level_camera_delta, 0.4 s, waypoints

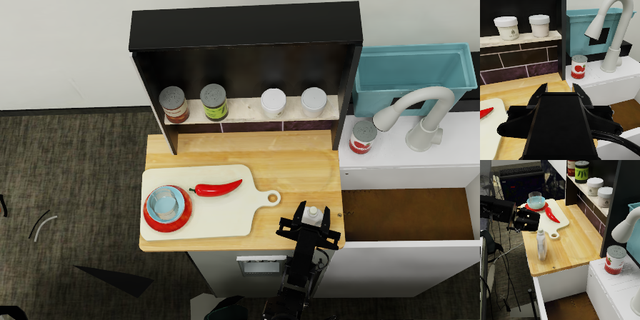R 69 820 245, 27 26 93, 96 1 -28, 32. Camera 937, -6 92 39, 100 7 0

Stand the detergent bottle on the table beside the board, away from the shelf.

R495444488478499506501
